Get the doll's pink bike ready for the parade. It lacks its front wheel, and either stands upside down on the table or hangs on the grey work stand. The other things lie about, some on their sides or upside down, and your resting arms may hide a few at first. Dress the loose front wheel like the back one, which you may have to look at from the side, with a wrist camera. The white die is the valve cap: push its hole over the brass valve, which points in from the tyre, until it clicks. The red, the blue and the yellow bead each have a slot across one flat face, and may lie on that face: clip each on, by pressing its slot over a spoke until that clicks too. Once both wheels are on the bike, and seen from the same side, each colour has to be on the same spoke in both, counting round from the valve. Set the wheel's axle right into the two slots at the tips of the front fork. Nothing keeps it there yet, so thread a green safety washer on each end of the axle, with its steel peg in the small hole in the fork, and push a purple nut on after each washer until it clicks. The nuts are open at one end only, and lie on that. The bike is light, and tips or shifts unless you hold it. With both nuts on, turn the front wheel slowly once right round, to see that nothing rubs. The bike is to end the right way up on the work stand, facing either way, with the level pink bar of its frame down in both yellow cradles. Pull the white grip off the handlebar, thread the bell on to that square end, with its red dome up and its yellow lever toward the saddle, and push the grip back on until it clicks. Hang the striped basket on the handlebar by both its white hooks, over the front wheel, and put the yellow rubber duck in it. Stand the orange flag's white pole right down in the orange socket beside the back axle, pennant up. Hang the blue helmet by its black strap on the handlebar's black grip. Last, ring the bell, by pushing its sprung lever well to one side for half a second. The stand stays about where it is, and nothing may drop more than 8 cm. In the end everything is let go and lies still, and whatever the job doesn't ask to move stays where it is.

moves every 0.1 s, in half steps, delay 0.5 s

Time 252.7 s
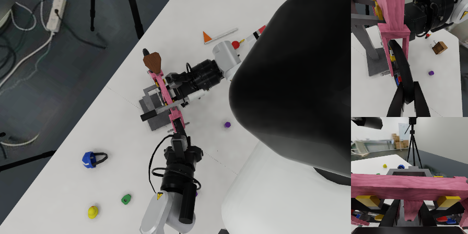C580 R494690295414535462459500591031e595632338 L512693260516549585595469500016e483621158

hold
hold
R499500503499502498500 L500498500
R498500504496502498500
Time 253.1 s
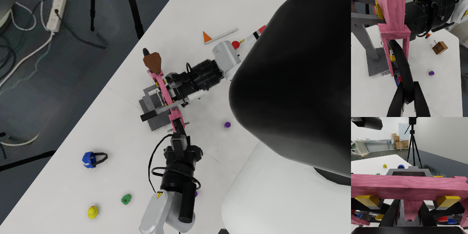C580 R494690295414535462459500591031e595632338 L512693261516550585595469500016e483621159

R499500506
R497500507496502498500 L502500496
R499500506
R499502506
R501502504
R501502504
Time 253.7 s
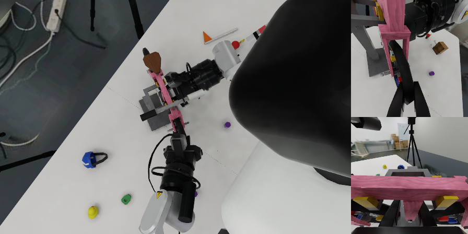C580 R493690295414534462460502592032e595632338 L512693261516550585595469500016e482621159

R501502504
R501502504
R501500504
hold
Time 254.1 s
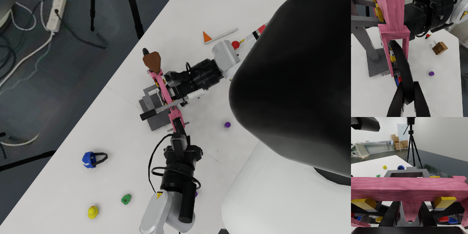C580 R493690295414535462461504592032e594631338 L512693261516549586595469500016e483621159

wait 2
R500500500500500500469
R500500500500500500469
R502500499500500500480
R500500500500500500480
R500500500500500500480
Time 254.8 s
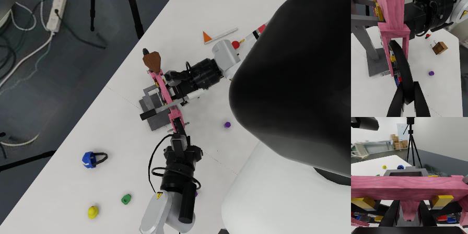C580 R493690296414535462461504592032e594631339 L512693261516549586595469500016e483621159

hold
hold
hold
hold
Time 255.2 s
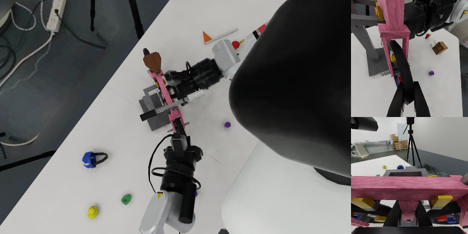C580 R493690296414535462461504592022e594631339 L512693260516549585595469500016e483621158

L500498500501496497490
L499498503501494497490
L501498502501494497490
L501496502
hold
L498496501500504500490
L497496499500506500490
L496496501502508499490
L496498501
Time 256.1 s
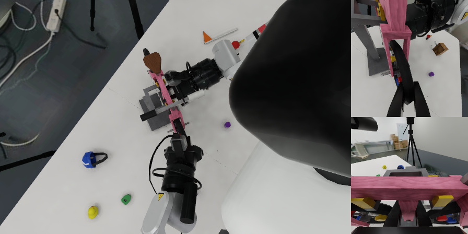C580 R493690296414535462461504592022e594631339 L512693260514549586595468503016e484621158

L498498501502500496490
L499496503502496496490
L499496503501494497490
L502496503500492500490
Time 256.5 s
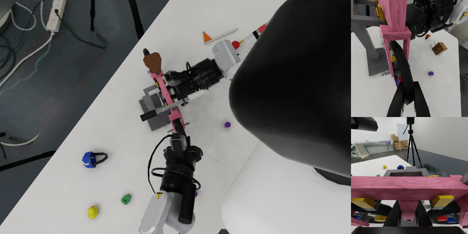C580 R493690295414535462461504592022e594631339 L512693260517549585595467500016e483620158

L502496503501492502490
L504496502
L504498502498498501490
L503498501498502501490
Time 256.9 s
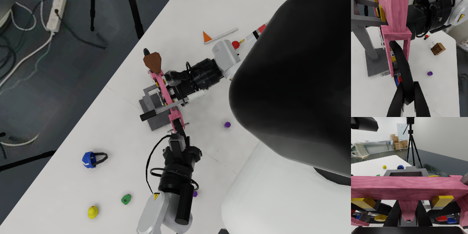C580 R493690296414535462461504592022e594631339 L512692260518548586594466500016e482620158

L500496500498506501490
L500496500500508500490
L499496498502508499490
L497498499502504496490
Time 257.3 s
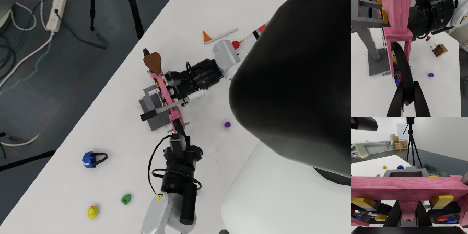C580 R493690296414535462461504592022e594631339 L512692261514548587594467503016e484621157

L498498501
L501496502501496497490
L501496502501494497490
L504496502502492499490
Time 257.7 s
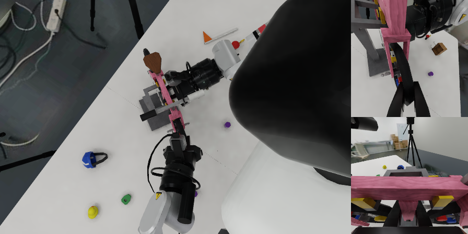C580 R493690296414535462461504592022e594631339 L512692260517549586595468500016e482620158

L504498502500492500490
L504498502498494501490
L503498501499498503490
L500498500499502503490
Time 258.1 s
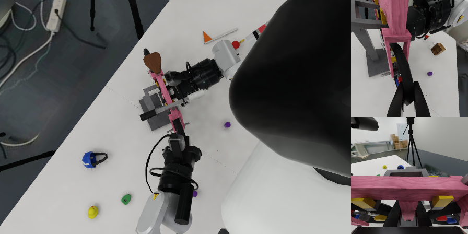C580 R493690296414535462461504592022e594631339 L512691260517548586594466500016e482620158

L500498500500506500490
hold
L500500500501502497490
hold
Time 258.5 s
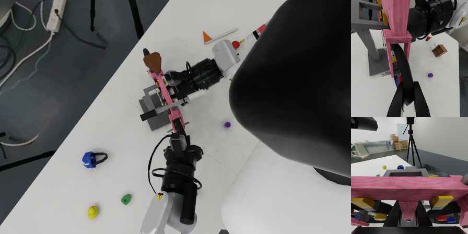C580 R493690296414535462461504592022e594631339 L512691261513548586595468503016e484621157

hold
hold
hold
R500500500500500500526
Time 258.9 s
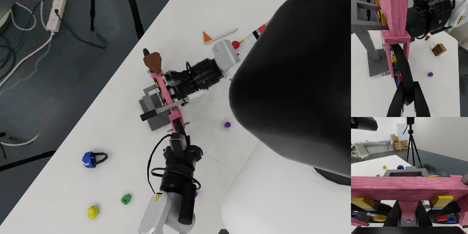C580 R493690296414535462461504592022e594631339 L512691261516548586594467501016e483620158

R500500500500500500526
R501500497500500500520
hold
R501500494
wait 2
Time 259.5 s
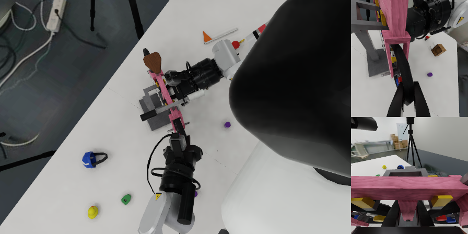C580 R493690296414535462461504592034e594631339 L512691261516548586594467501016e483620158

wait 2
R517494508
R533486514
R556488533508498497500
R568490544514496496500
R580504562530492487500
R586516570541490482500
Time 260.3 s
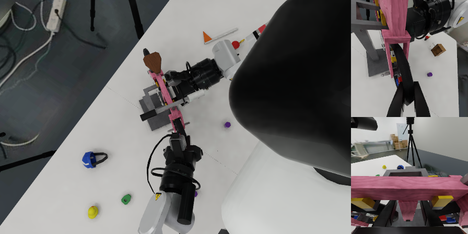C580 R494690296414534462461504592046e596630340 L512691261516548586594467501016e483620158

R588520578547486480500
R592522576548484478500
R592524576548480475500
R594526572547476473500
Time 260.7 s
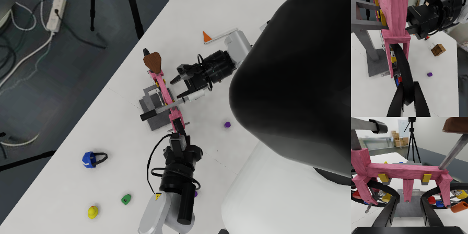C580 R508689304418543463457495590046e605621344 L512691261516548586594467501016e483620158

R596528571546470472500
R595528566544464468500
R584524557535464469500
R571518549525468473500
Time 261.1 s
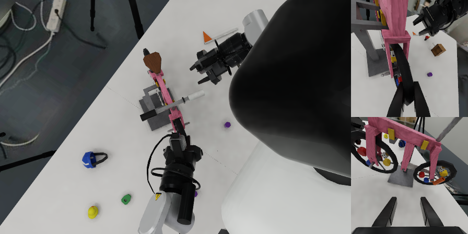C580 R526693319430566473444474579046e612607349 L512691261516548586594467501016e483620158

R566518548522468476500
R564520549519468475500
R578524551516458470500
R590530555513446465500e470494506
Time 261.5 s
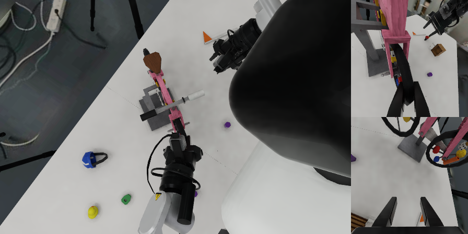C580 R546700331453586481421468553046e610594353 L512691261516548586594467501016e483620158

R609538555502434460500
R632546556492420452500
R641550545474408455500e498572494
R644552531457402457500e497598488
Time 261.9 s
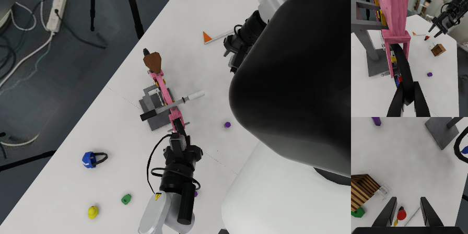C580 R560704339473595485406478528046e601587356 L512691261516548586594467501016e483620158

R630550507443408468500e491614479
R613548485432416478500e484626472
R584538475436438487500e483612471
R559530473448456494500e483594471
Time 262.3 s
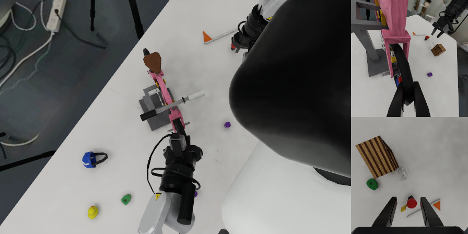C580 R573709347495599485400495501046e598589357 L512691261516548586594467501016e483620158

R528516481473480499500e489552481
R506506494494500499500
R497500502
hold
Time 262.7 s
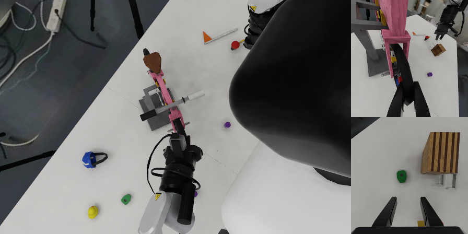C580 R591717351524591468411508455046e596601355 L512691261516548586594467501016e483620158

hold
hold
R504514495
R511530488500502500500
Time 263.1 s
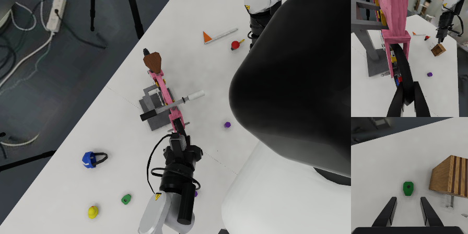C580 R597720348531584456418500443046e594612351 L512691261516548586594467501016e483620158

R517538479
R518542476
R515536480
R512530482
R507516493
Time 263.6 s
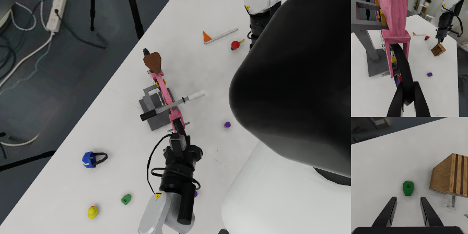C580 R598723346531584456418500443046e594614350 L512691261516548586594467501016e483620158

R502506496
hold
hold
hold
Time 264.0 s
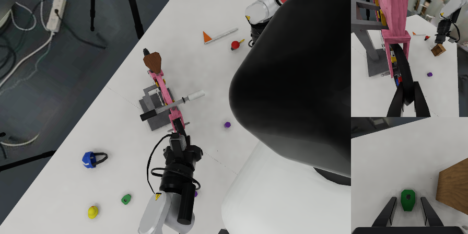C580 R601730342531584455417500444046e594620347 L512691261516548586594467501016e483620158

R498500501501502502460
R500500500501502502460
R504500502500500500468
R501500502500500500472
R499500498500500500472
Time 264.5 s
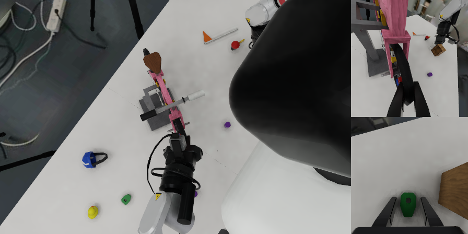C580 R601730342531584455417500444046e594621347 L512691261516548586594467501016e483620158

R499500498500500500472
hold
hold
hold
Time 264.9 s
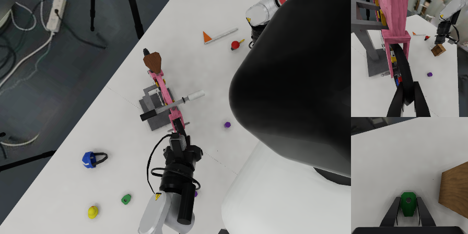C580 R601731342530584455417500444029e594621347 L512691261516548586594467501016e483620158

hold
R500478500
R500458500
R513432487491480508490
R522418468484462516490
R516416448481448525490
R502420434478440536490
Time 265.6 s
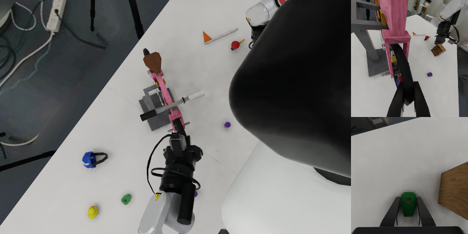C580 R601730342530584455417500444029e595619347 L512691261516548586594467501016e483620158

R472434422480440545490
R448446419483444550490
R424458416487452557490
R415466420492460556490e524476496
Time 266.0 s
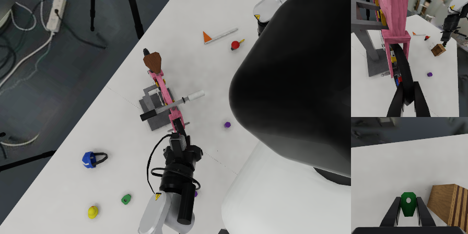C580 R604716337532584455430489430029e600605353 L512691261516548586594467501016e483620158

R408474424496468555490e518494495
R407480425498474554490
R406484428501478552490
R401488427501482552490
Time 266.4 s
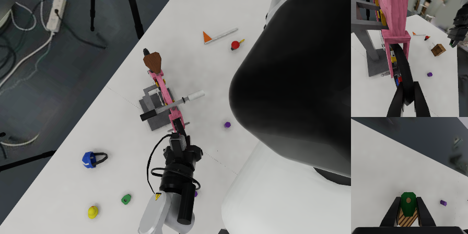C580 R594703320518588456479460411029e606591355 L512691261516548586594467501016e483620158

R399494428503486548490
R399498433507490546490
R396502438507494543490
R395508440507498539490
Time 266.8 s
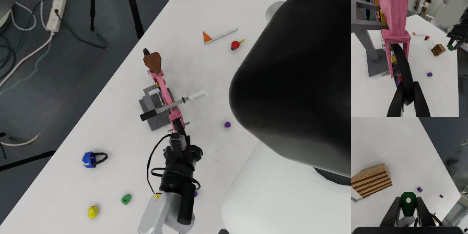C580 R574699305491590458514459410029e609592354 L512691261516548586594467501016e483620158

R393512444509500535490
R394514446509502532490
R403512452508502530490e503602426
R412512458508502526490e504590420
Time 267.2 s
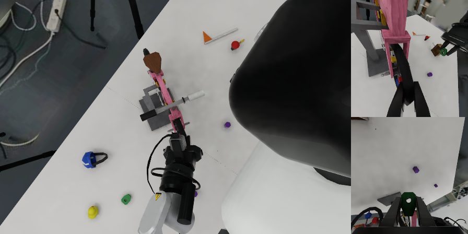C580 R552698292464584460534472410029e610605350 L512691261516548586594467501016e483620158

R435512471505504518490
R455508480503502512490
R479504490
R493500497e508510483
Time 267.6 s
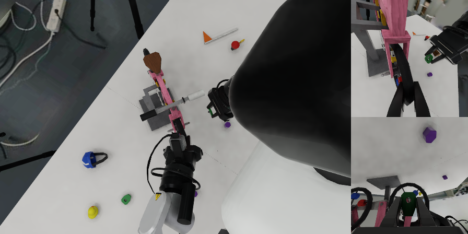C580 R533700282446576465540487409029e609623341 L512691261516548586594467501016e483620158

Re511506488
hold
hold
hold
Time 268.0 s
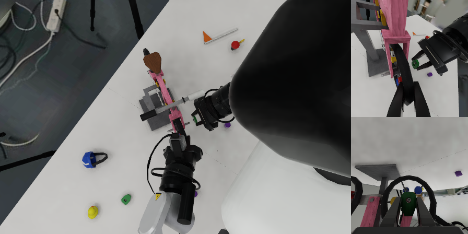C580 R521702277436570468540495408029e609635330 L512691261516548586594467501016e483620158

hold
hold
R492500496499500503490
R483502492500500507490
